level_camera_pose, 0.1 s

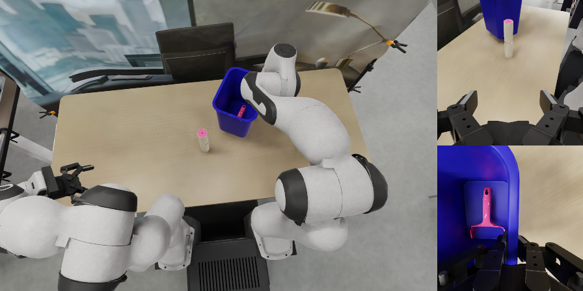R 168 932 541, -7 100 3, 92 8 -39, 7. L -469 888 203, 72 57 41, 50 0 -87, 80. Camera 1193, -1 94 35, 100 2 0
R542733385493600503592508461007 L383722301572557541550500413080

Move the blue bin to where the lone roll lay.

R542732386492600503592508461000
